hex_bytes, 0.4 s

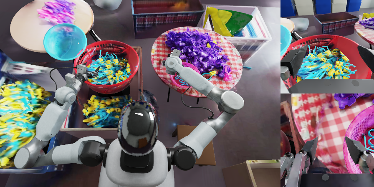R 225 942 752, 8 79 61, 94 14 -30, 53. L -297 829 659, 31 25 92, 95 2 -32, 92. Camera 1044, 1 88 47, 100 -2 0

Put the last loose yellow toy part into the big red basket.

8D5AD68306D280990B6E1800800800800800800000
